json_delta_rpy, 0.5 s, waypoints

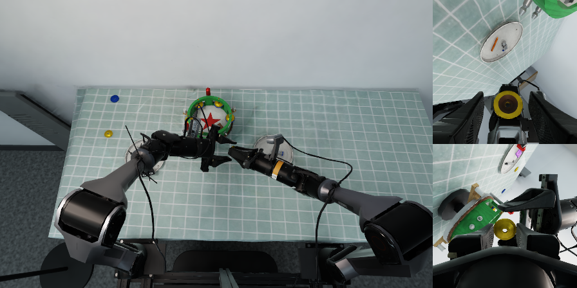R 306 -3 157, 48 84 -25, -45 48 75, 31. L 310 16 153, 15 -84 -53, 76 -24 60, 49. Camera 36 50 851, 39 1 -92, 2 -100 0

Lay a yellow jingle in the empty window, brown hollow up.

{"right": {"rotation": {"roll": 0.0, "pitch": -0.1, "yaw": 0.0}, "grip": 0.00}, "left": {"position": {"x": 2.6, "y": 2.1, "z": -0.1}, "rotation": {"roll": -0.2, "pitch": 0.2, "yaw": 0.5}, "grip": 0.50}}
